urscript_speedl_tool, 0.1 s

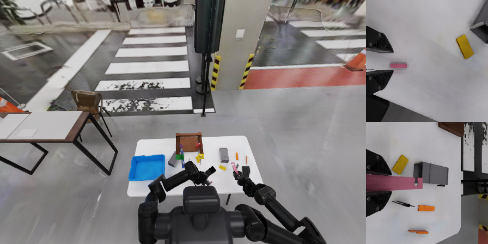R 403 1208 476, -1 70 71, 100 0 3, 26. L 171 1297 444, 36 91 22, 51 0 -86, 28. Camera 1376, -2 76 65, 100 3 0

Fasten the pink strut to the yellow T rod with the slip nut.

speedl(in_tool([0.000, 0.000, 0.000, 0.00, 0.00, 0.00]), a=5) # right
rq_move(255) # right
speedl(in_tool([0.006, -0.007, 0.022, 0.02, -0.02, 0.01]), a=5) # left
rq_move(187) # left
